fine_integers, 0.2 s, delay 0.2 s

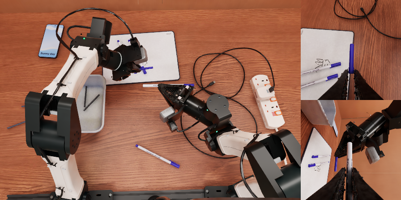R 322 -19 174, 59 80 -5, 7 1 100, 8. L 415 58 129, 11 -67 -74, -99 -12 -4, 7. Camera 7 24 905, 35 -1 -93, -3 -100 0
32242,-1931,17432,6825,19127,18439,797,41528,5754,12853,19096,-17192,7735,680

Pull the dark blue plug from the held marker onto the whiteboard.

32241,-1932,17427,6848,19130,18448,188,46159,1553,7798,19646,-16417,7397,59
